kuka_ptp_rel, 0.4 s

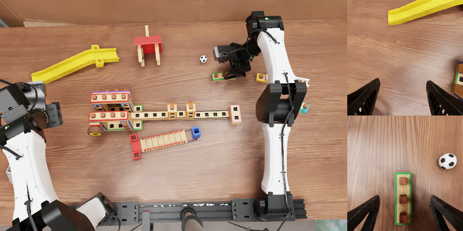R joints 0 156 151 -90 -28 -96, 501 -170 59, -3 46 -89, 100 9 1, 67. L joints 31 76 57 -36 0 22, 300 429 170, 49 29 -82, 22 -95 -21, 65. Camera 27 32 872, 34 0 -94, -2 -100 -1

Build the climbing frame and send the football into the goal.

R: PTP_REL {A1 -0.05, A2 1.23, A3 2.33, A4 -1.60, A5 -0.28, A6 0.29}
R: GRIP(67.8)
L: GRIP(65.5)
